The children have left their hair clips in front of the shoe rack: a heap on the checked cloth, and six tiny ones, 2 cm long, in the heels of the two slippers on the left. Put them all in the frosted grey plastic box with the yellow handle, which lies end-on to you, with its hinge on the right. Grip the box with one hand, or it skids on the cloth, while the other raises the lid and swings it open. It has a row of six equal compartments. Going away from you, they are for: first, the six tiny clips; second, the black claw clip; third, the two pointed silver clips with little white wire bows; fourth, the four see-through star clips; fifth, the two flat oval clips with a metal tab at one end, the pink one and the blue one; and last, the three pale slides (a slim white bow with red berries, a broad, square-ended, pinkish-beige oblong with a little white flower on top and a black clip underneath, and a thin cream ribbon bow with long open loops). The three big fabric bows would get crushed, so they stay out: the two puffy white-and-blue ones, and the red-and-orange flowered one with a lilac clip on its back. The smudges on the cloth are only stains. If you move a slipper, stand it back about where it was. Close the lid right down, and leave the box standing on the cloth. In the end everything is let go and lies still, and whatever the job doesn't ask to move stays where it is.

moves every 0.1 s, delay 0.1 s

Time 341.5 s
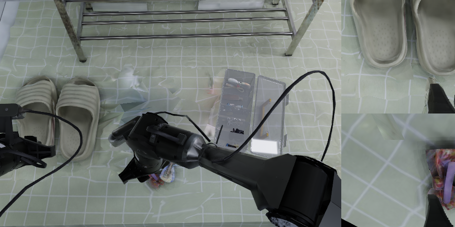C563 R488678302499600500581501558027 L428650309499586551600499503020

hold
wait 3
R500503501
R500506501499500499500
R500509501
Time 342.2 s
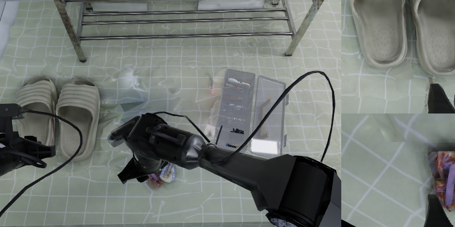C563 R487678303498600500581501558027 L428650309499586551600499503020

R500510501499500498500
R499509502
R499508502499500498500
R499508502
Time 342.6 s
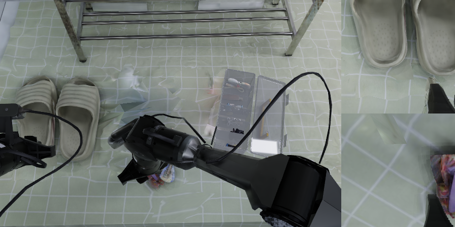C563 R487681303500600499581501558027 L428650309499586551600499503020

R500509502
R501509502499500498500
R501506502
R501506502
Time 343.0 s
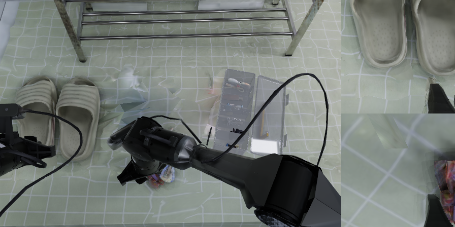C563 R486684303501600499581500558027 L428650309499586551600499503020

R502507502499500498500
R501505502
R501506502
R502505501
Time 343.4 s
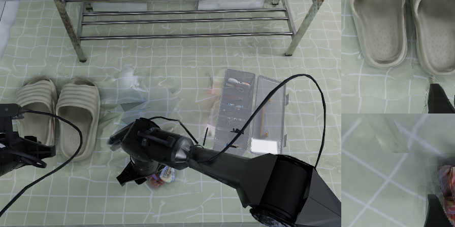C563 R486686303502600498581499558027 L428650309499586551600499503020

R503505501
R503505501
R503505501
R503505501
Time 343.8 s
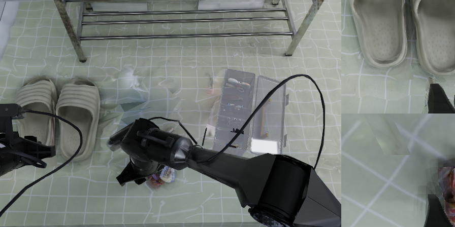C563 R486687303502600498581499558027 L428650309499586551600499503020

R504505500
R504505500
R504504501
R504503500
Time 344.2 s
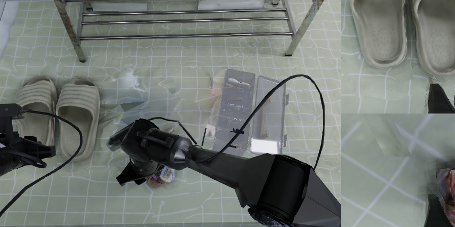C563 R486687303502600498581499558027 L428650309499586551600499503020

R504503500
R503502500
hold
hold
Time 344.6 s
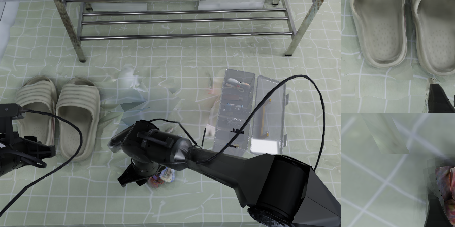C563 R487688303503600498581499558027 L428650309499586551600499503020

R500499501500500500495
R500499501500500500495
R500499501500500500495
R500499501500500500495
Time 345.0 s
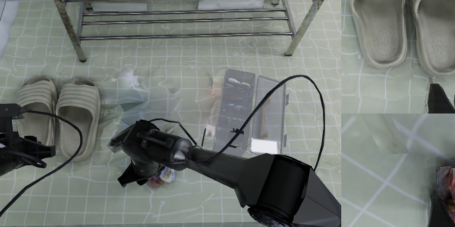C563 R487688303503600498581499558023 L428650309499586551600499503020

R500500500500500500495
R500500500500500500495
R500500500500500500495
R500500500500500500495
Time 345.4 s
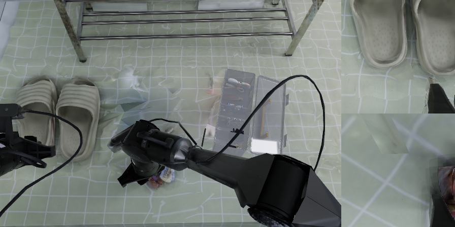C563 R487688303503600498581499558021 L428650309499586551600499503020

R495498502500500501508
R491497504
R488498506
R488500507501500501500
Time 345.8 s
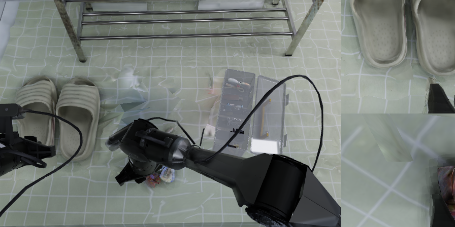C563 R484688304501600499581500558020 L428650309499586551600499503020

R493501504
R498500501
R501500500499500499514
R501500499499500499506
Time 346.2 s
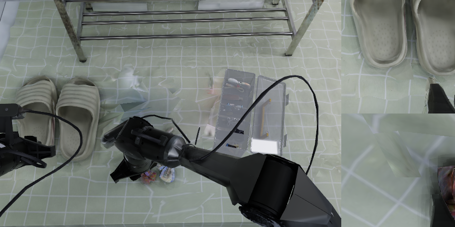C563 R482688305500600499581500559023 L428650309499586551600499503020

hold
hold
hold
hold
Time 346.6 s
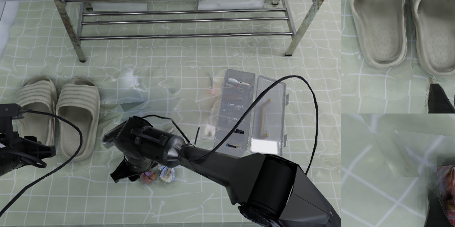C563 R482688305501600499581500558027 L428650309499586551600499503020

hold
R500490500501500502500
R500479500502499505500
R509475503502497504500
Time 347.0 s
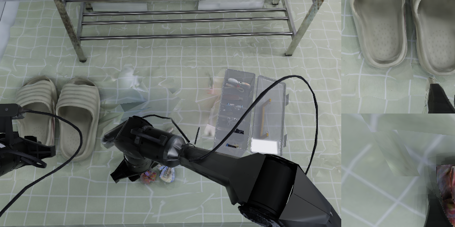C563 R482687305501600499581500559027 L428650309499586551600499503020

R517474506502496503500
R518481507501496502495
R515488505501497501495
R510492503500497501495
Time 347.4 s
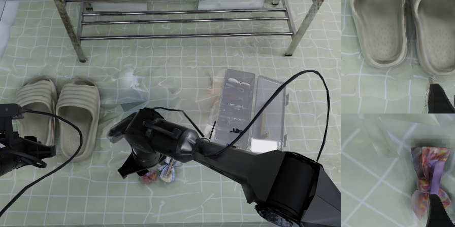C563 R487681307500600500579500562024 L428650309499586551600499503020

R508493502
R507493502500498501500
R508493502
R507493501501498501500
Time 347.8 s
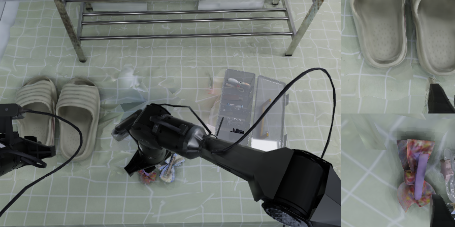C563 R490679308500600500577500564021 L428650309499586551600499503020

R505495500
R502496499
R499496500
R499496500
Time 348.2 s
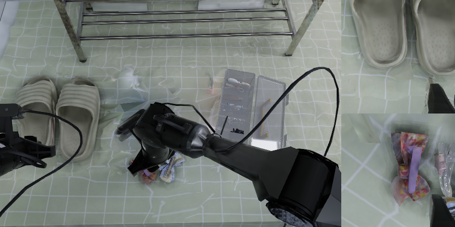C563 R492679308501600500576500565021 L428650309499586551600499503020

R499496500
R499496500
R498497501
R498498501
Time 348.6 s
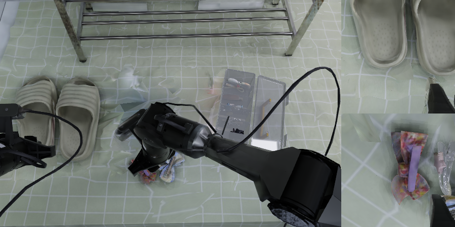C563 R492678308500600500576500565021 L428650309499586551600499503020

hold
hold
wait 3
R500503500499498500500
R500506500499496499500
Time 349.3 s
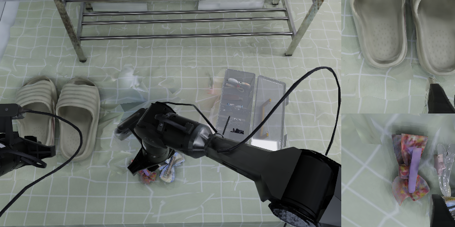C563 R492678308499600501576500565021 L428650309499586551600499503020

R500509501499495498500
R500511501499494498500
R500513501498495498500
R499513501498494498500
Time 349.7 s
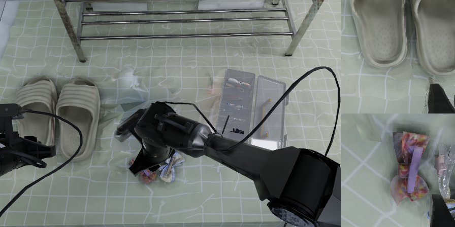C563 R492679308500600500572500569021 L428650309499586551600499503020

R499513501498494498500
R499513501499494497500
R499513501499494497500
R499513501499495497500
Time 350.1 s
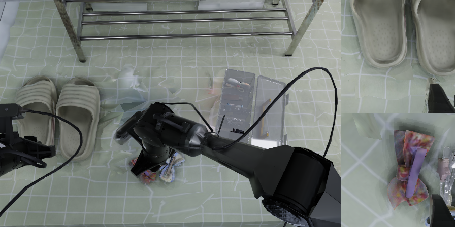C563 R492682309502600499567500574021 L428650309499586551600499503020

R500513500498496498500
R500513500499498498500
R500510500
R500510500
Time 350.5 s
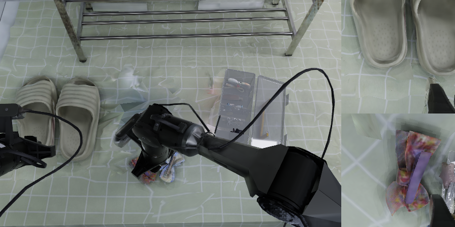C563 R492684309503600498564500576021 L428650309499586551600499503020

R500510499
R500511499
R501512498
R501511498
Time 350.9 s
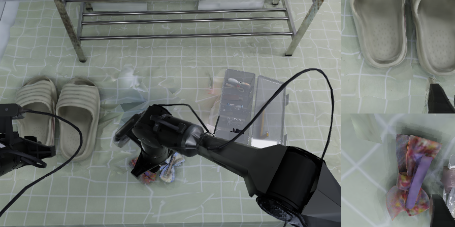C563 R491685309502600499564500576021 L428650309499586551600499503020

R501510498
R501509498
R501508498
R502508498
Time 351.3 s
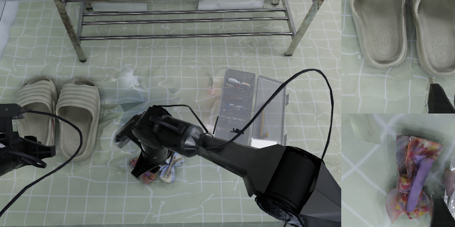C563 R491686309502600498564500576021 L428650309499586551600499503020

R502508498
R501507498
R501504499
hold
